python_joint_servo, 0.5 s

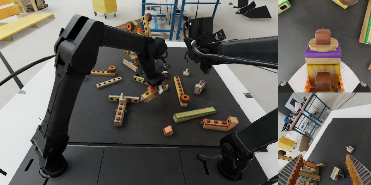R joints 27 76 50 5 42 64, 401 -238 302, 90 -36 -26, -42 -52 -75, 63. L joints -42 123 99 -47 10 14, 335 -74 117, 9 -35 -93, -87 -49 10, 31. Camera -218 11 557, 77 0 -64, 1 -100 1
right.servo_j([0.471, 1.324, 0.877, 0.084, 0.742, 1.119])
right.gripper.move(0.063)
left.servo_j([-0.734, 2.140, 1.720, -0.828, 0.183, 0.252])
left.gripper.move(0.031)

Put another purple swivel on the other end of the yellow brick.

right.servo_j([0.468, 1.317, 0.879, 0.082, 0.741, 1.119])
left.servo_j([-0.824, 2.247, 1.792, -1.076, 0.028, -0.004])
left.gripper.move(0.019)
